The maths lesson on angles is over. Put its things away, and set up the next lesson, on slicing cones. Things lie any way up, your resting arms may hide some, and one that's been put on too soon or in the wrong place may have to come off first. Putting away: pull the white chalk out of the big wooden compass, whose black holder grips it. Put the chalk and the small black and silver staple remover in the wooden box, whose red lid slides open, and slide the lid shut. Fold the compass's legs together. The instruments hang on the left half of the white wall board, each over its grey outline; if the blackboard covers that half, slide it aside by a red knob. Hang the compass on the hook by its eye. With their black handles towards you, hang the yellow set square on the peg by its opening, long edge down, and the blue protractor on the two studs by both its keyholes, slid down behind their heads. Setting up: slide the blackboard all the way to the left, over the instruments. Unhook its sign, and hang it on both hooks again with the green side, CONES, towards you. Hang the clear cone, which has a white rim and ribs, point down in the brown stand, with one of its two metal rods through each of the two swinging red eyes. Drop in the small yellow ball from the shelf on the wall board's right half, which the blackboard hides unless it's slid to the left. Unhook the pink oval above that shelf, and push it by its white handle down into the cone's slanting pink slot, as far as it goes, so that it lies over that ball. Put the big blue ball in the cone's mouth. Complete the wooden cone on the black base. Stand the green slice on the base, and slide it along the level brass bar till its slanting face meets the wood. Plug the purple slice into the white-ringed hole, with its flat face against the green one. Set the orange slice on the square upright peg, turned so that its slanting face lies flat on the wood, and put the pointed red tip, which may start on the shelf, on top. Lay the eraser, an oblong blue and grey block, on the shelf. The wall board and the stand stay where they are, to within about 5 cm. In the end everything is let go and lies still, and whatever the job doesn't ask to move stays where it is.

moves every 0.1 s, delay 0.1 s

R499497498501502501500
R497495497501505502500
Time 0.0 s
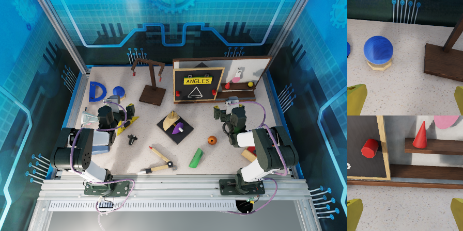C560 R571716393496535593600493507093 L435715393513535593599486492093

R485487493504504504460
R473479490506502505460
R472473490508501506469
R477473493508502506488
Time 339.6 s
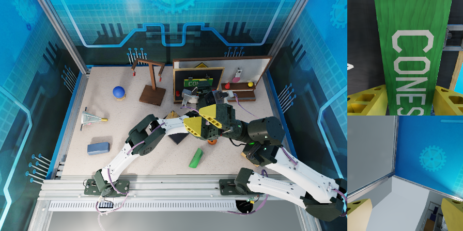C560 R516607314411454503455588513074 L535686408492495600500400495045

L500502501
L500502501
hold
L500502501
L500502501
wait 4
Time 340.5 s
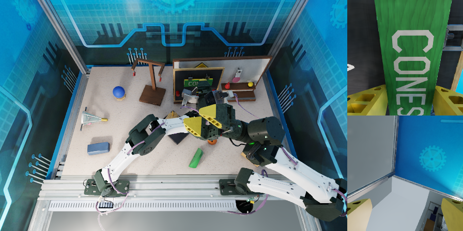C560 R516607314411454503455588513074 L535687408492495600500400495045

hold
L500501501499501501490
L500502503
L500502504
L500502504
L500502504
L501503504
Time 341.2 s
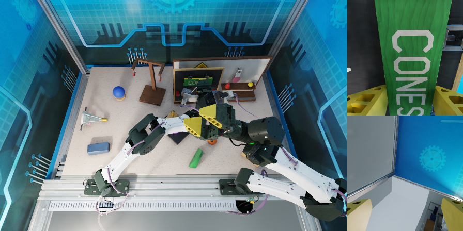C560 R516607314411454503455588513074 L535686409493495600500400495045

L501504505
L501504506
L500504507
L500503507
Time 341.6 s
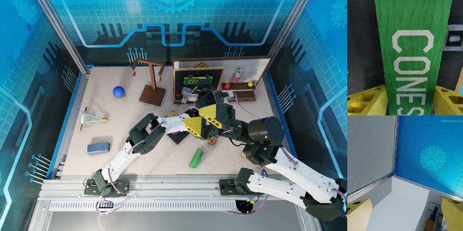C560 R516607314411454503455588513074 L535686411493495600500400495045

L500502505
L500502502
L501503500
L501503499
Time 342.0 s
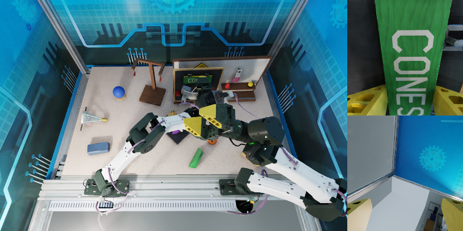C560 R516607314411454503455588513074 L535686413493495600501400495045

L501503499
L501503499
L501503499
L501503499
L501503499
L501503499
L501502499
hold
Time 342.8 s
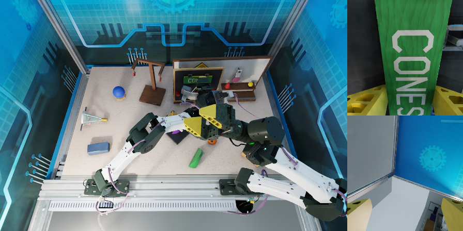C560 R516607314411454503455588513074 L535687413493496600502400496045

hold
L501502499500500498490
L501504499
L501505500500500497490
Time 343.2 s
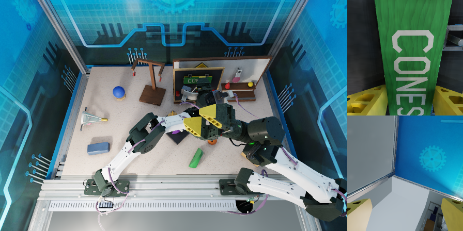C560 R516607314411454503455588513074 L535687413493496600502400496045

L501506500500500497490
L501504499500500497490
L500504499
L500503499
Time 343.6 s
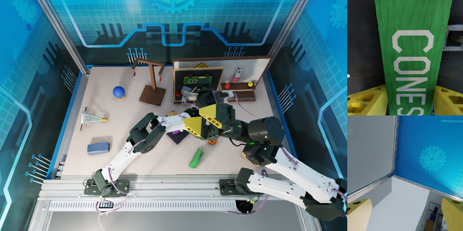C560 R516607314411454503455588513074 L535688413493496600500400496045

L500503499
L500503499
L500503499
L500504499
L500503499
L500503499
L500504499
L500503499
L500503499
L500504499
L500503499
L500503499
L500504499
L500503499
L500504499
L500504499
L500503499
L500504499
L500504499
L500503499
L500503499
L500504499
L499503499500500499518
L499502499501499498518
L498498490501498497513
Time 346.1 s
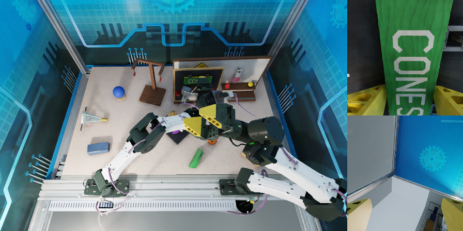C560 R516607314411454503455588513074 L535688413493496600499400496049

L497493480502498496500
L496496472501498498500
L497498465500499500500
L494491464499498503500
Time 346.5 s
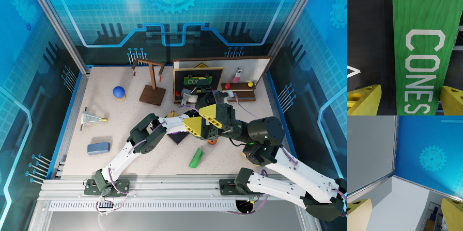C560 R516607314411454503455588513074 L535690411494496600498400496062

L491491466497498506500
L483487476495497509522
L474479486494495511522
L457467490491493515512
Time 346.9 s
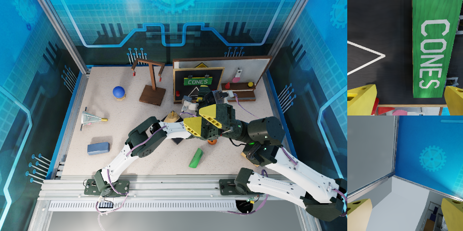C560 R516607314411454503455588513074 L536694402497501600505400501078

L442463489488492518500
L423465489484491521500
L412469490481490522500
L407481488478490522500
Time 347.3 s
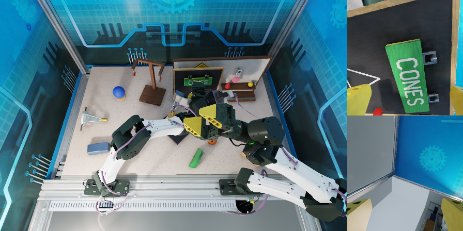C560 R516607314411454503455588513074 L525686399493510599518402511084

L408494485475491522500
L410508481471492521500
L411515479468492520500
L410517478467492518500
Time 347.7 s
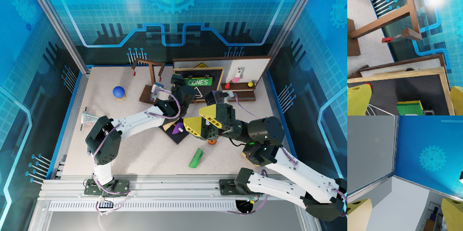C560 R516607314411454503455588513074 L496679398479531593532413536084

L411514476466492515500
L413508476467491511500
L416502475467491507500
L417499475468490504500
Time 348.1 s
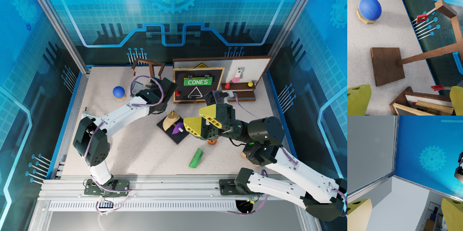C560 R516607314411454503455588513074 L470686395465557575536435566084

L419499473467490502500
L421501472467490500500
L423503472467490499500
L425511474466490497500
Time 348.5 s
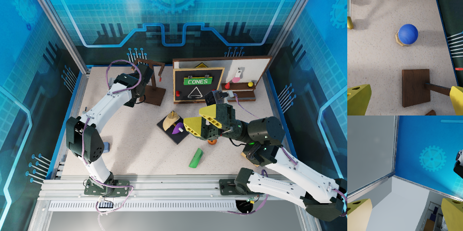C560 R516607314411454503455588513074 L448687392459574553524453585084

L428519476465491496500
L432528478466491494500
L436531478467491492500
L442534479471491491500
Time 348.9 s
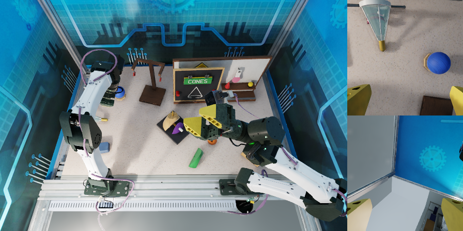C560 R516607314411454503455588513074 L420693390460589519502480598084

L447536481474491491500
L458533481478493492500
L468528483481495493500
L478520487487498495500
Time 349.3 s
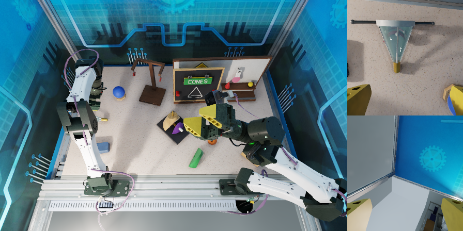C560 R516607314411454503455588513074 L402706388469595494486501599084

L484514491491500497500
L486516487492501498500
L487521484492502499500
L489522482492502500500
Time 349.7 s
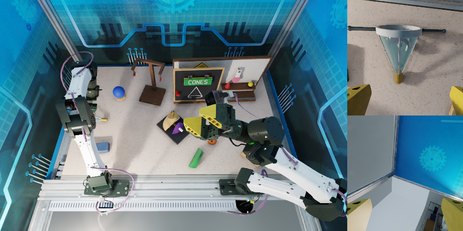C560 R516607314411454503455588513074 L397712387473596488483508598084

L492522480491502500500
L495513485493502500500
L496507488495503500500
L497505488495503501500
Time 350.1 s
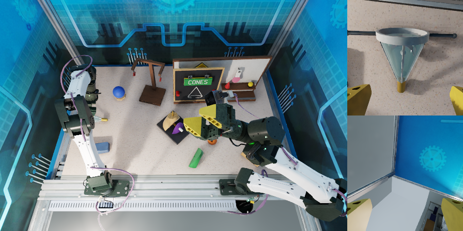C560 R516607314411454503455588513074 L395717385474595485482511598084

L498504487494503501500
L498503487494502501500
L498502487494502501500
L498502487494502501500
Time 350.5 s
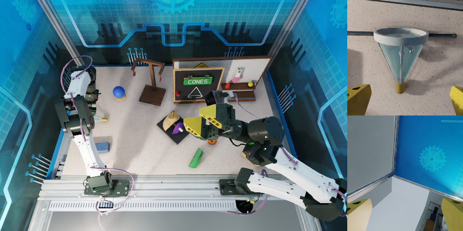C560 R516607314411454503455588513074 L395718385474595485482511598084

L498502487494502501500
L498502487494502501500
L498501488495502501500
L497500490495502501500
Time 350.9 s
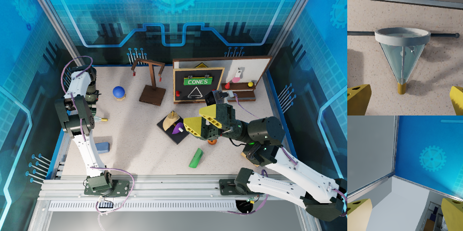C560 R516607314411454503455588513074 L395719384475595484483512598084

L497498492497501501500
L497496493497501501500
L497496493
L497496493
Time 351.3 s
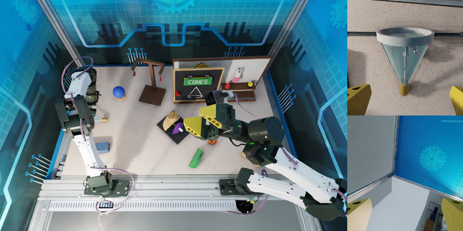C560 R516607314411454503455588513074 L395719384475595483484513598084

L497497494
L497496493
L497496494
L498497494
L498497494
L498497495
L498497495
L498497495
L498497495
L498497495
L498497495
L498497496
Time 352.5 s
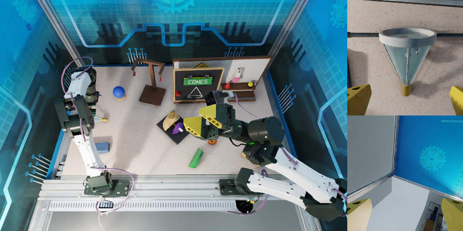C560 R516607314411454503455588513074 L395719383475595481484515598084

L498497498
L498497499
L498497499
L498498500
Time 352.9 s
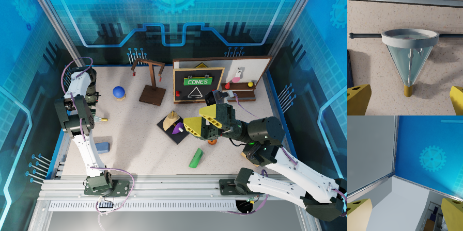C560 R516607314411454503455588513074 L395719382475595480484516597084

L498498500
L499498500
L499498500
L499498500
L498498500
L496503501
L495509503502501501500
L492520501500501500500
L490528500499500500500
L491524503
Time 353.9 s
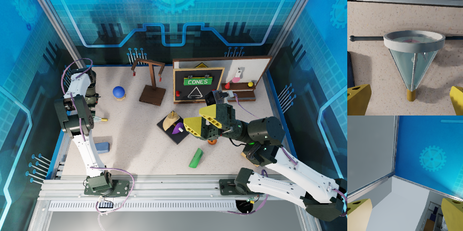C560 R516607314411454503455588513074 L393721380475594478485518597084

L492525504500500500500
L493524504
L493523504500501500500
L494520504
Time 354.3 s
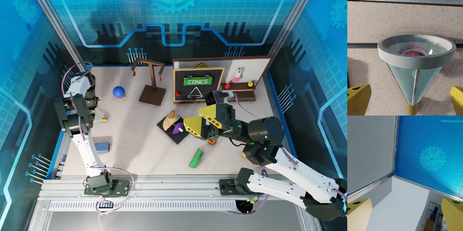C560 R516607314411454503455588513074 L392727379476594476485521597084

L495517505
L496516504
L496515503501500501500
L496513504
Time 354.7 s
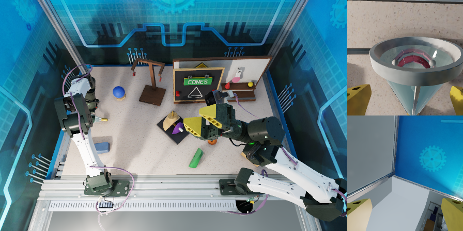C560 R516607314411454503455588513074 L391731378477594475485522596084

L496513503
L496513501
L496512501501500501500
L496509503
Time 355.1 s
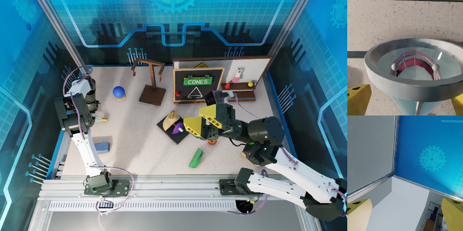C560 R516607314411454503455588513074 L390733377477594474485523596084

L497506505
L498506505
L498506505
L498506504
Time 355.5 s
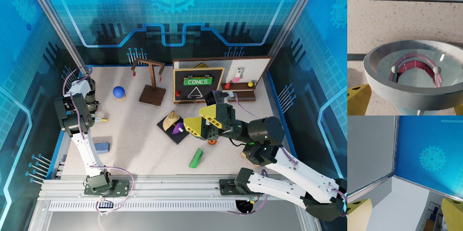C560 R516607314411454503455588513074 L390734377477594474485523596084

L498506504
L498506504
L498506504
L498506504
L499505504
L499504503
L500503502
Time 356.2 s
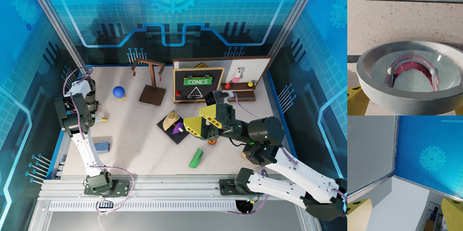C560 R516607314411454503455588513074 L389734378476594475485522596084

L500502501
hold
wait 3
L500501500500500500494
L500501500500500500494
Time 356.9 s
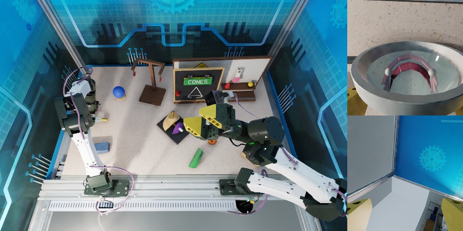C560 R516607314411454503455588513074 L389735378476594475485521596083

L500500500500500500488
L500500500500500500488
L500500500500500500488
L500500500500500500488
